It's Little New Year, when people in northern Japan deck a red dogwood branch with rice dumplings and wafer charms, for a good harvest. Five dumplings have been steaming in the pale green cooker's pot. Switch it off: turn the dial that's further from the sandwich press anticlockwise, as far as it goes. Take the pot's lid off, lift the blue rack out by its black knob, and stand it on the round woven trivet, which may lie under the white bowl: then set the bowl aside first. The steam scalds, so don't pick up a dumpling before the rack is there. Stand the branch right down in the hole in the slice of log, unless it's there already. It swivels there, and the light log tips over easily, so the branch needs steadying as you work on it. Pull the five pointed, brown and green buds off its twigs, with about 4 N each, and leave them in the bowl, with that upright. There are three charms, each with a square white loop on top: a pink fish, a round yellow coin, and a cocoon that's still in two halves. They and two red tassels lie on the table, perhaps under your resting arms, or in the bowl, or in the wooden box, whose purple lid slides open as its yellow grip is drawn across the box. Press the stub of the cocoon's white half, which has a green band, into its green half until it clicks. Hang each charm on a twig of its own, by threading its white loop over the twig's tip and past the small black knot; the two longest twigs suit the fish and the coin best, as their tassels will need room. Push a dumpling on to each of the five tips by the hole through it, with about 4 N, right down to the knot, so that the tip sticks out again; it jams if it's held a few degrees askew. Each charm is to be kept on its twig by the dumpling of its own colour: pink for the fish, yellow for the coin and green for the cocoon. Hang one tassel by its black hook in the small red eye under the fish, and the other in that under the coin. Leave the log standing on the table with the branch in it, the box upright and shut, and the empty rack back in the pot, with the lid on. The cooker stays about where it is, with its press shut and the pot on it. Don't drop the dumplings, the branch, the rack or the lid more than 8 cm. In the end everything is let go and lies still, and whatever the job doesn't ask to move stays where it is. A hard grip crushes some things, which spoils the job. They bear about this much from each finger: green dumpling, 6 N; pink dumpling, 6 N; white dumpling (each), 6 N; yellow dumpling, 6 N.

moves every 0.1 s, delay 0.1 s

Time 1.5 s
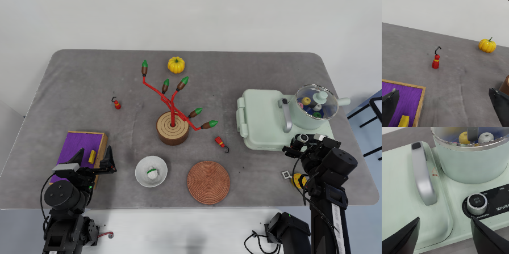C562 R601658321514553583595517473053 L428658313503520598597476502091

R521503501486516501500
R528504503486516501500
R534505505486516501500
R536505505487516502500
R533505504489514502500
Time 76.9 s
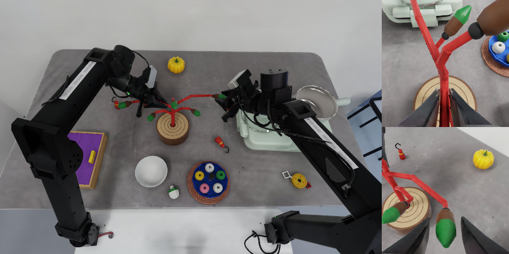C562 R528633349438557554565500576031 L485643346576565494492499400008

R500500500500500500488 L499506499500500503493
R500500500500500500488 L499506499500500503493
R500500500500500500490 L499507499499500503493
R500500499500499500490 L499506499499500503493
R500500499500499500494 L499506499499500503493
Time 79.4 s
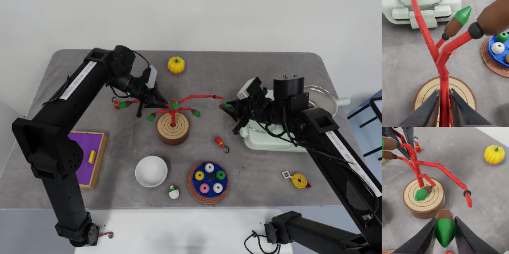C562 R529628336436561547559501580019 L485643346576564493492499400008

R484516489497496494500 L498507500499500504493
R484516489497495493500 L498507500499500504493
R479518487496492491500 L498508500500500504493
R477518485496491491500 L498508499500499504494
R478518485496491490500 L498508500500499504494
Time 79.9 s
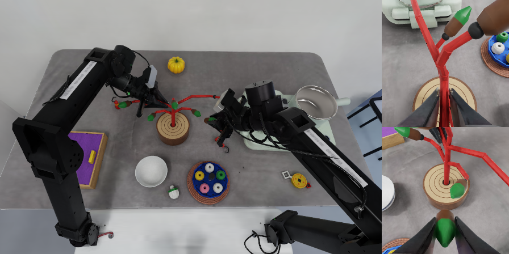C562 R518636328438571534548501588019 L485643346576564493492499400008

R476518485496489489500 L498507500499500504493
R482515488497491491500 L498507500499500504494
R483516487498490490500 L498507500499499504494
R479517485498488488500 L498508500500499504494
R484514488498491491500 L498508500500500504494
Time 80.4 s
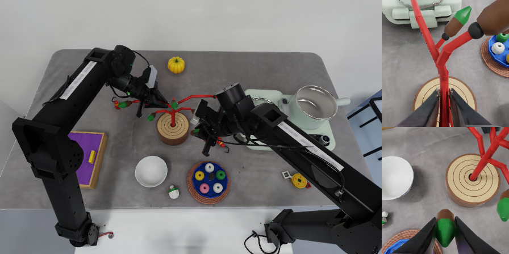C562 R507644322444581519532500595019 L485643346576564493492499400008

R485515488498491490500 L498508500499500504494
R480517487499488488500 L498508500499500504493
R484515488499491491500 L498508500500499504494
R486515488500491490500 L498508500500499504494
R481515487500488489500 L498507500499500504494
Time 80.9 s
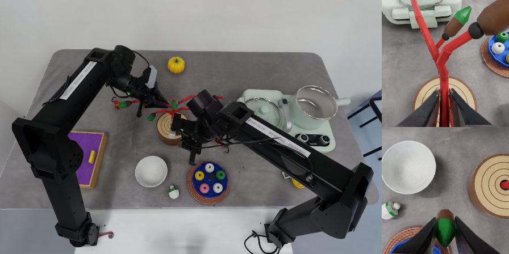C562 R498650316453588507516501599019 L485643346576564493492499400008

R485515488500490491500 L498507500499500504494
R486516488500490490500 L498507500499500504493
R480516487501488489500 L498507500500499504494
R483516487500490491500 L498508499500499504494
R486517487500491491500 L498508499500499504494
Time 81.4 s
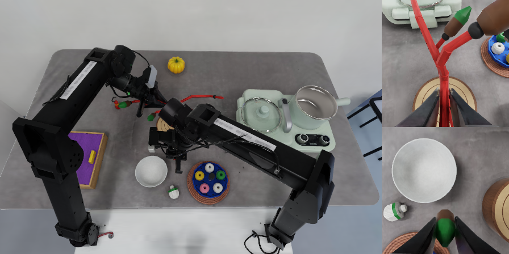C562 R488656310465594500498499600019 L485643346576564493492499400008

R481517488502490490500 L498508500499500504494
R480518485501489490500 L498508500499500504494
R482521485501489490500 L498507500499500504494
R481522486502489490500 L498507500500500504494
R486519488502492492500 L498508500500499504494
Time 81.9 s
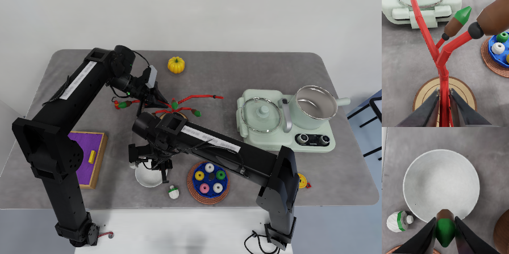C562 R477665303479598496480500598019 L485643346576564493492499400008

R493521492501496495500 L498508500500499504494
R497522497501499497500 L498508500499500504494
R495524498 L498507500499500504494
R497516498 L498507500499500504494
R499513499 L498507500500499504494
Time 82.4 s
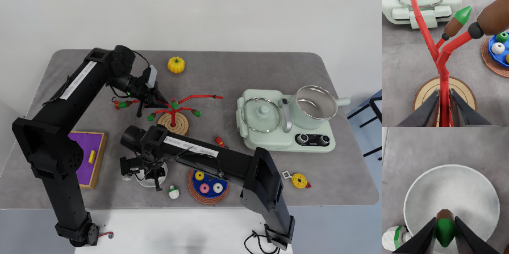C562 R472674299484599495474500596019 L485643346576564493492499400008

R501514500 L498508499500499504494
R501515500 L498508500500500504494
R501513500 L498508500499500504494
R501512500 L498507500499500504494
R502512500 L498508500499500504494
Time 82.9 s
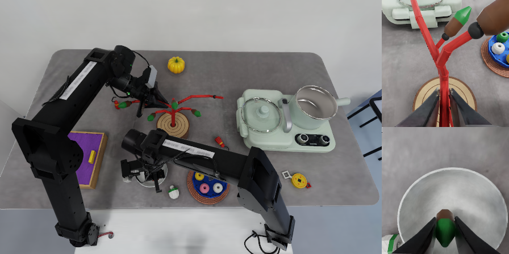C562 R472678299483598495473500596019 L485643346576564493492499400008

R502512500 L498508500499499504494
R502511500 L498507500500499504494
R502508500 L498508500500499504494
R502506500 L498508499499500504494
R502505500 L498507500499500504494
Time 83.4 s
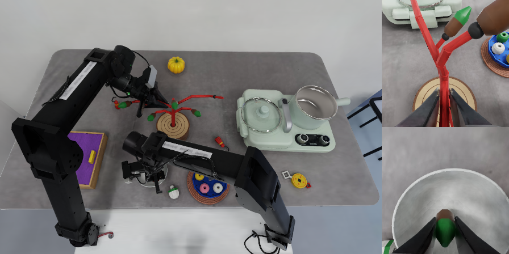C562 R472681299483598495473500596019 L485643346576564493492499400008

R502504500 L498507500500500504494
R503504500 L498507500500499504494
R503504500 L498508500500499504494
R503504500 L498508500499500504494
R503504500 L498507500499500504494
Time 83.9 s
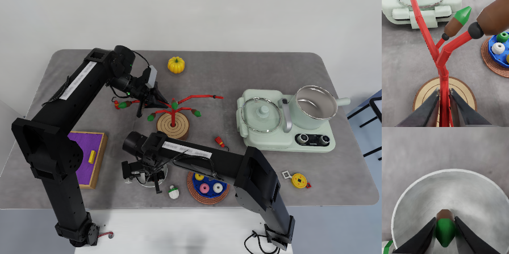C562 R471681299483598495473500596019 L485643346576564493492499400008

R503504500 L498507500500500504494
R502503500 L498507500500499504494
R501502500 L498508500500499504494
R501502500 L498508500499500504494
R501502500 L498507500499500504494
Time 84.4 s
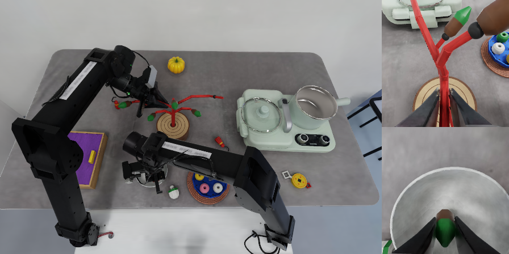C562 R472682299484599496474500596019 L485643346576564493492499400008

L498507500500500504494
L498507499500499504494
L498508500500499504494
L498507500499500504494
L498507500499500504493
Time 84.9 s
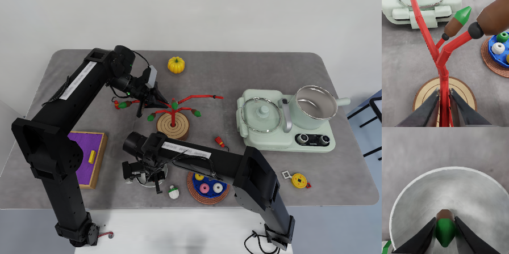C562 R472682299484599496474500596019 L485643346576564493492499400008

L498508500500500504494
L498508500500499504494
L498508500500499504494
L498507500499499504494
L498507500499500504494
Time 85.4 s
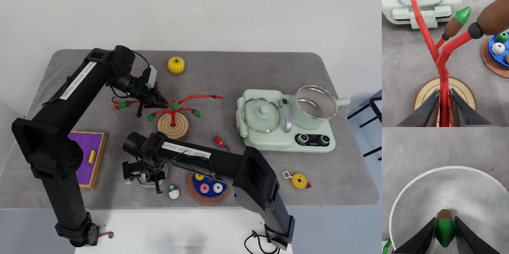C562 R472682299485599496474500597019 L485643346576564493492499400008

L498507500499500504494
L498507500500500504494
L498508499500499504494
L498508500500499504494
L498508500499500504494
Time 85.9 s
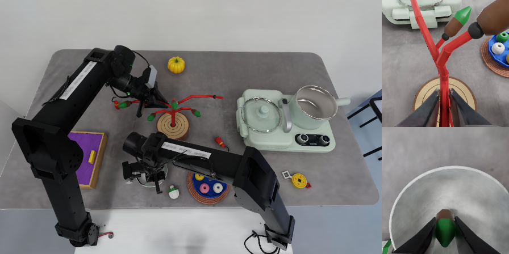C562 R472682299485599496474500597019 L485643346576564493492499400008

L498507500499500504494
L498507500499500504494
L498508500500499504494
L498508499500499504494
L498508500500500504494
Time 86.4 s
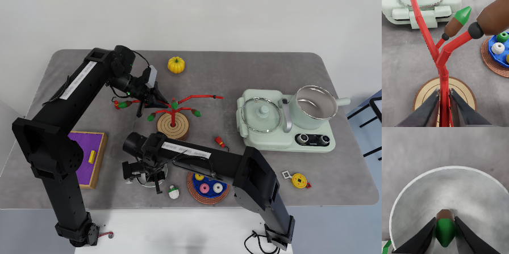C562 R472682299485599496474500597019 L485643346576564493492499400008

L498507500499500504494
L498507500499500504494
L498508500499499504494
L498508500499499504494
L498508500500500504494
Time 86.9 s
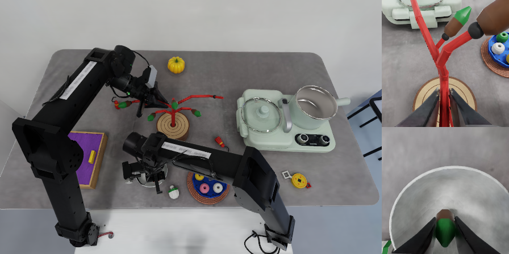C562 R472682299485599496474500597019 L485643346576564493492499400008

R500500499500500500516 L498508499500500504494
R500500499500500500516 L498508500500499504494
R500500500500500500511 L498508500499499504494
L498507500499500504494
L498507500499500504494
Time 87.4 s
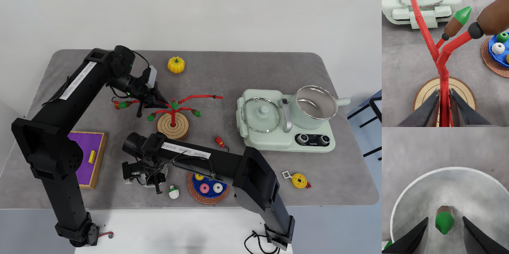C562 R472682299485599496474500597034 L485643346576564493492499400008

L498507500499500504494
L498507499500499504493
R501484500 L498508499500499504494
R502468501 L498508500500499504494
R508459504501502501500 L498507500499500504494
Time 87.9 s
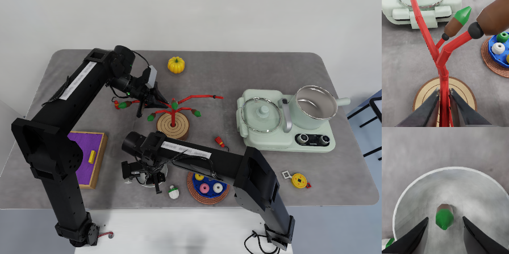C562 R472681299485599496474500597034 L485643346576564493492499400008

R515456507501504502500 L498508500499500504494
R528457516505516508500 L498507500499500504494
R537458524509527513500 L498507500499500504494
R538456530512536520500 L498508500500499504494
R535458531513540524500 L498508499500499504494
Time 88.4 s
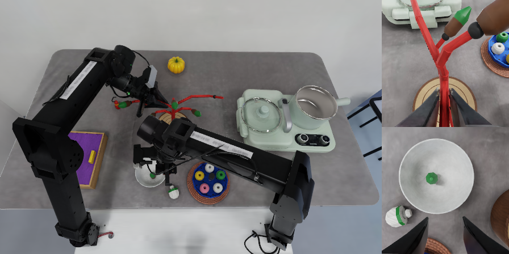C562 R482662304477597505491493599034 L485643346576564493492499400008

R532461530513541526500 L498508500500499504494
R530463530513541528500 L498508500499500504494
R529465531513540529500 L498507500499500504494
R530465533512538530500 L498507500499500504494
R534470540511532527500 L498507500500500504494
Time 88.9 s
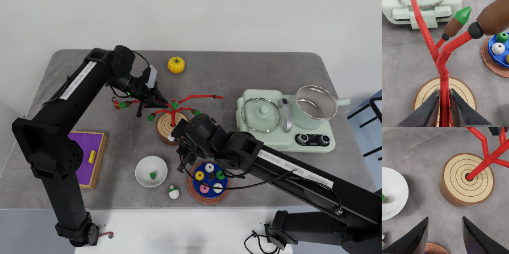C562 R501644317457577548560485578034 L485643346576564493492499400008

R538476546510527524500 L498508499500499504494
R524489544508518517500 L498508500500499504494
R508499539506510511500 L498507500499500504494
R493508532503503507500 L498508500499500504494
R487511527502501504500 L498508500499500504494
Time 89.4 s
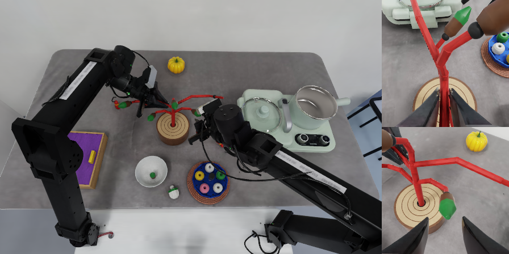C562 R513641336459560569585497553034 L485643346576564493492499400008

R489504516502500503500 L498508500500499504494
R496495508503500503500 L498508500500499504494
R499490504503500502500 L498508500499500504494
R500492503503500502500 L498508500499500504494
R500493502 L498508500499500504494
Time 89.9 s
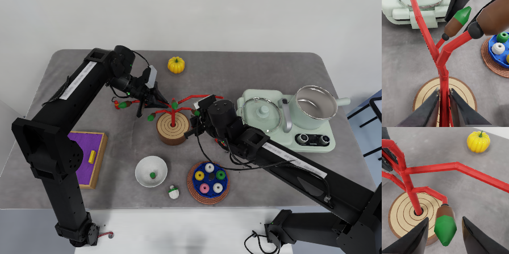C562 R510645341458559569585499553034 L485643346576564493492499400008

R500494501 L498507500500499504494
R500494501 L498507499500499504494
R500494502 L498508500500500504494
R500494502 L498508500499500504494
R500494502 L498508500499500504494
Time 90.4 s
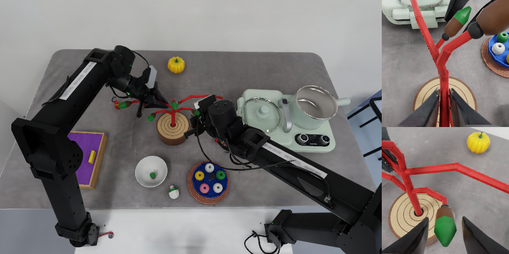C562 R510645341458559569585499553034 L485643346577564493492499400008

R500494502 L498507500499500504494
R500494502 L498507500500499504494
R500495501 L498508499500499504494
R500497500 L498508500500500504494
L498507500499500504494
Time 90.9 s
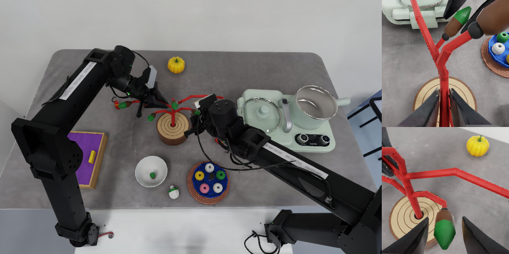C562 R510644341457557570585499553034 L485643346577564493492499400008

L498507500499500504494
L498508500499499504494
L498508500499499504494
L498508500500500504494
R500500500500500500494 L498508499500500504494
R500500500500500500494 L498508500500499504494
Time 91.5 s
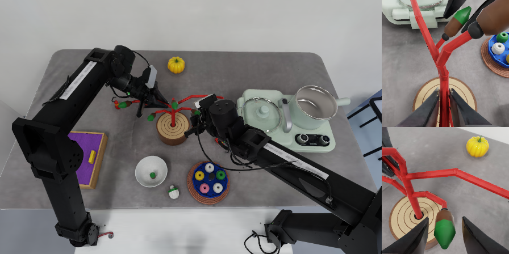C562 R510643341457557570585499553033 L485643346577564493492499400008

R500500500500500500488 L498508500499499504494
R500500500500500500488 L498508500499500504494
R500500500500500500488 L498507500499500504494
R500500500500500500489 L498507500499500504494
R500500500500500500494 L498507500500499504494
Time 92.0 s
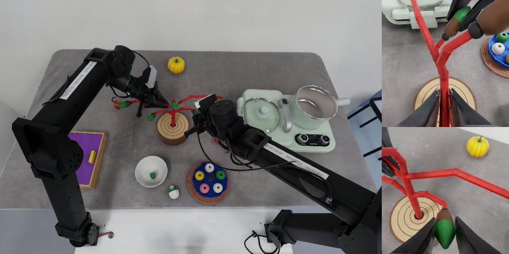C562 R510643341457557570585499553020 L485643346576564493492499400008

R500500500500500500494 L498508499500499504494
R500500500500500500494 L498508499500500504494
R500500500500500500504 L498507500499500504494
L498507500499500504494
L498508500499499504494
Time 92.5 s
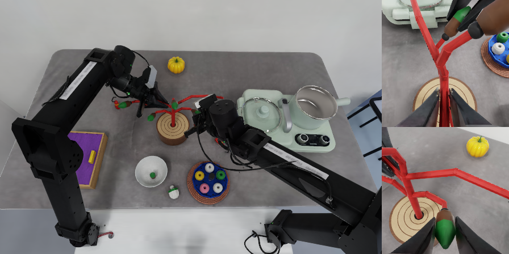C562 R510643341457557570585499553020 L485643346577564493492499400008

L498508500499499504494
L498508500500500504494
L498508499500500504494
L498508500500499504494
R504495494 L498508500499499504494
R507491488 L498507500499500504494
R509489484 L498507500499500504494
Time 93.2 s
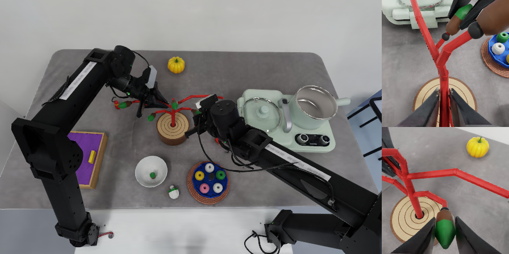C562 R511642340457557570585499553020 L485643346577564493492499400008

R510488484 L498507500500500504494
R510488484 L498508500500499504494
R509489484 L498508500500499504494
R500498480497499498500 L498508500499499504494
R492505477495498496500 L498508500499500504494
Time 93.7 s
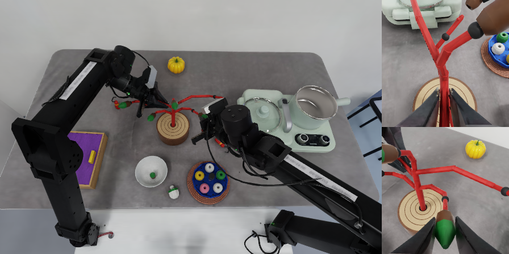C562 R515636332456556570584498554020 L485643346577564493492499400008

R482514478492495493500 L498508500499500504493
R477518482490493491500 L498508500500500504494
R480519486491494492500 L498508500500499504494
R479519485490492491500 L498508500500499504494
R475519483489491490500 L498508500499500504494
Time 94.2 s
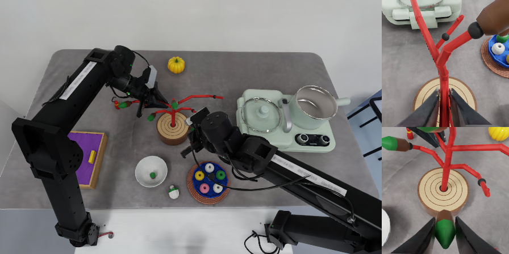C562 R506642324457569558578496563020 L485643346577564493492499400008

R473522481487489488500 L498507500499500505494
R476523481487488487500 L498507500499500504494
R477522482488488487500 L498508500500499504494
R477522481488488487500 L498508500500499504494
R476523480488488486500 L498508500500499504494
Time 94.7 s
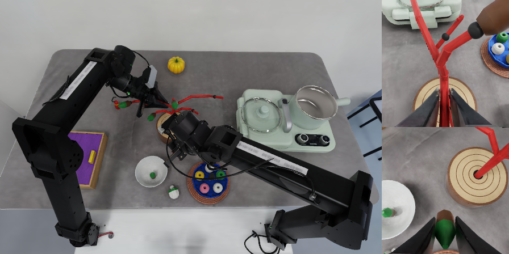C562 R493651317463585537565495576020 L485643346577564493492499400008

R476523480488488485500 L498508500499500504494
R476524479488488485500 L498508500499500505494
R477524479489489486500 L498507500500500504494
R485518483492492490500 L498508499500499504494
R486520484493493490500 L498508500500499504494
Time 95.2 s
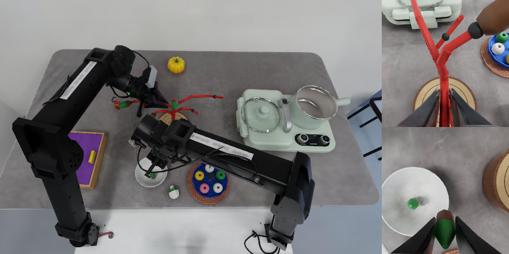C562 R480660310475595518550497586020 L485643346577564493492499400008

R483522485492493489500 L498508500500500504494
R487521486493494491500 L498508500499500505494
R495523489496497494500 L498508500499500504493
R497522494499499497500 L498508500499500504494
R495524495 L498508500500499504494
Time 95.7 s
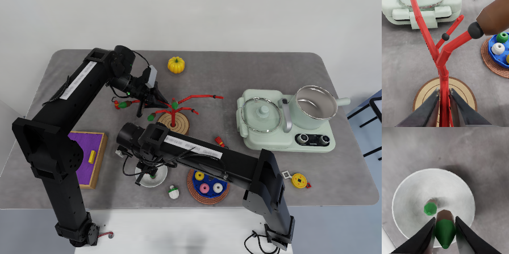C562 R473669304484598508542499591020 L485643346577564493492499400008

R497517496 L498508499500499504494
R499514498 L498508499500500504493
R501515499 L498508500499500505494
R502516499 L498508500499500505494
R501514499 L498508500499500504494
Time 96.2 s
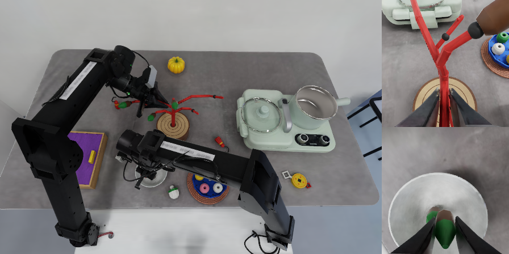C562 R471675303485598508541499591020 L485643346577564493492499400008

R501512500 L498508499500500504494
R502512500 L498508499500499504494
R502513499 L498508500500499504494
R502512499 L498508500499500504494
R502509500 L498508500499500505494
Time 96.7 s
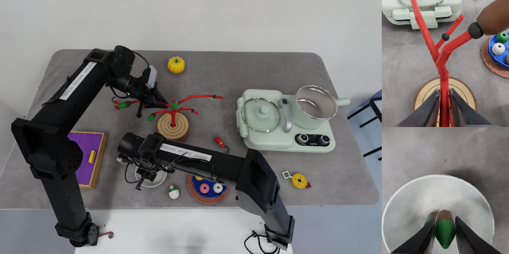C562 R471679303484598508541499591020 L485643346577564493492499400008

R503506500 L498508500499500505494
R503505499 L498508500500499504494
R503505499 L498508499500499504494
R503505499 L498508500500500504494
R503505499 L498508500499500504493
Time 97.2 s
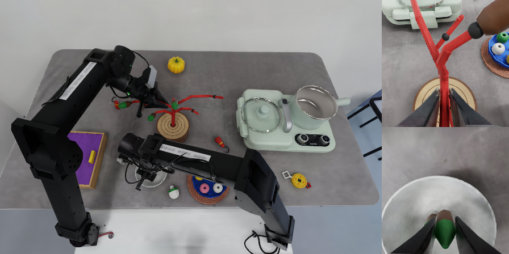C562 R471680303484598508541499591020 L485643346577564493492499400008

R503505499 L498508500499500504494
R503505499 L498508500499500505494
R503505499 L498508500500500505494
R503504499 L498508499500499504494
R503502500 L498508500500499504494
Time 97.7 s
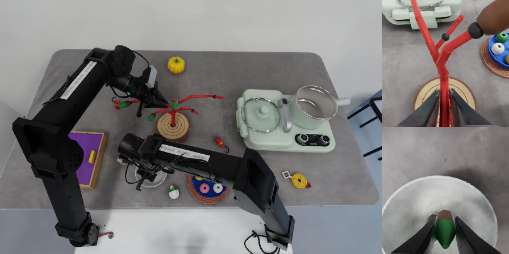C562 R471681303485599508541499591020 L485643346577564493492499400008

L498508500499500504494
L498508500499500504494
L498508500499500505494
L498508500500499504493
L498508500500499504494
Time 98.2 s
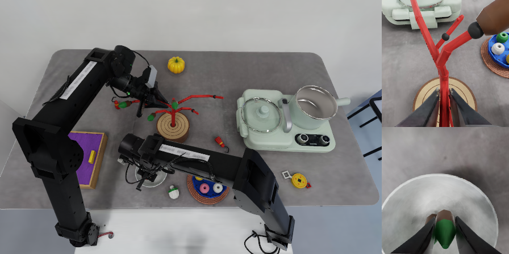C562 R471681303486599508541499591020 L485643346577564493492499400008

L498508500500500504494
L498508500499500505494
L498508500499500505494
L498508500500499504493
R499500500500500500515 L498508499500499504494
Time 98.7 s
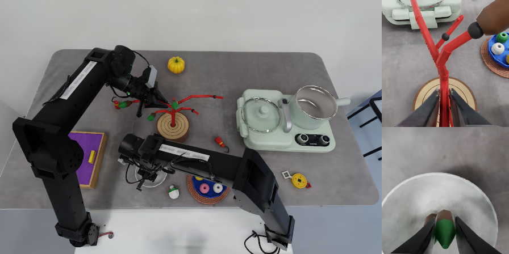C562 R472681303486599508541499591020 L485643346577564493492499400008

R499500500500500500515 L498508499500500504493
R500500500500500500510 L498508500499500504493
L498508500499500504494
L498508500499500505494
L498508500500499505493
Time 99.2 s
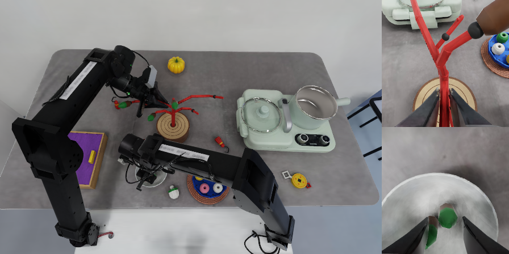C562 R472681303486599507541499591034 L485643346577564493492499400008

L498508500500499504493
R500484499 L498508499500500504493
R501470499 L498508499499500504494
R502460501 L498508500499500505494
R505457502500501501500 L498508500500500505493
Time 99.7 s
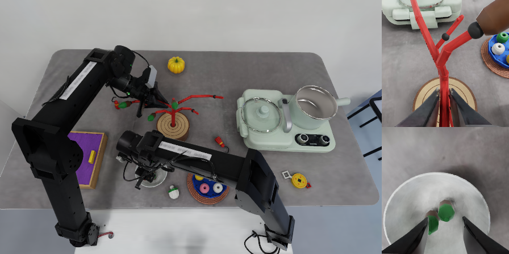C562 R472677303487599507542499591034 L485643346577564493492499400008

R510457507509511503500 L498508499500499504494
R514457511518521506500 L498509499500499504493
R512457514524528510500 L498509500499500504494
R509460516525530513500 L498508500499500504494
R510462517525532516500 L498508500499500505494
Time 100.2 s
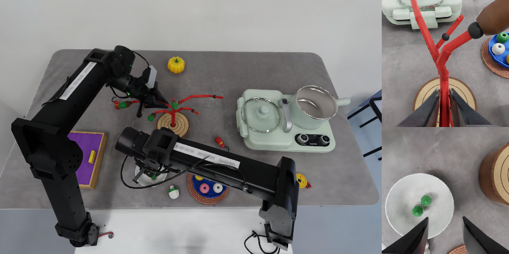C562 R476657307484595528559486579034 L485643346577564493492499400008

R510463517525533519500 L498508500499500505494
R511461518525533522500 L498508500500500504493
R512460519524533524500 L498508499500499504494
R517455522520527522500 L498509499500499504494
R522451525516522519500 L498508500499500505493
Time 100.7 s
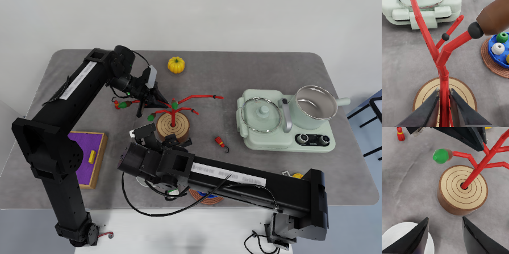C562 R483639314486568572595487530034 L485643346577564493492499400008

R527450530510512511500 L498508500499500505493
R530452532505506505500 L498508499499500504493
R521472531 L498508499500499504494
R510493527 L498509499500499504493
R499511525500497499500 L498508500500500505494
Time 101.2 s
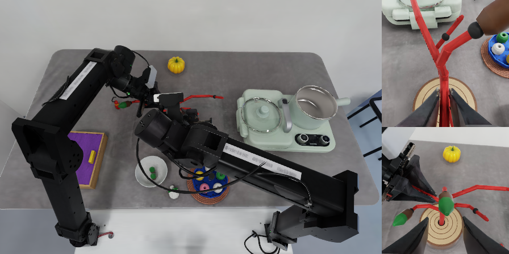C562 R494621329491558581599499512034 L485643346577564493492499400008

R495515525 L498508500499500505493
R494508515 L498508500499500504494
R496501506 L498508500500500504493
R497497500 L498508500500499504494
R498497500 L498509500500499505493
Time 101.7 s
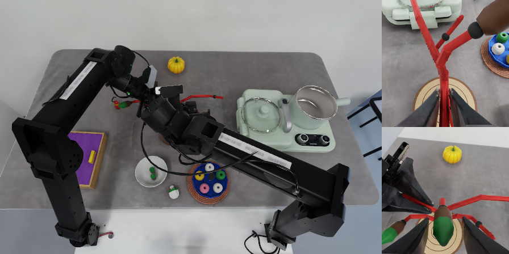C562 R494626336490558581599498514034 L485643346577564493492499400008

R498497500 L498509500499500505493
R498498500 L498508499499500504494
R498498500 L498508500500500504494
R498497500 L498508500500500504494
R498498500 L498508500499499505494
